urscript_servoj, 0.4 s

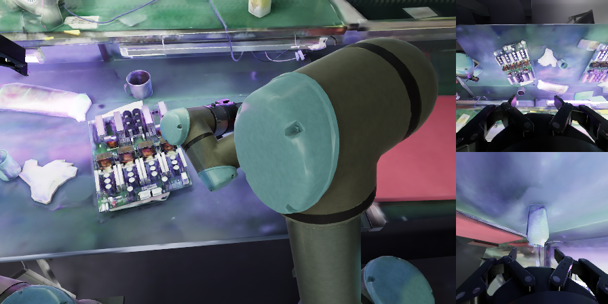R joints 119 -66 122 -166 -149 63, 513 -133 143, 56 -67 -49, 73 68 -8, 88. L joints 72 -128 112 -104 -83 -14, 371 363 438, 50 -2 -87, 2 100 -1, 88. Camera -106 6 801, 59 -6 -80, -9 -100 1
servoj([2.0730, -1.1455, 2.1232, -2.8925, -2.6040, 1.0997]) # right
rq_move(0) # right
servoj([1.2606, -2.2283, 1.9583, -1.8204, -1.4440, -0.2465]) # left
rq_move(0) # left

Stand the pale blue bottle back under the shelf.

servoj([2.0712, -1.1581, 2.1271, -2.8880, -2.5858, 1.1027]) # right
rq_move(1) # right
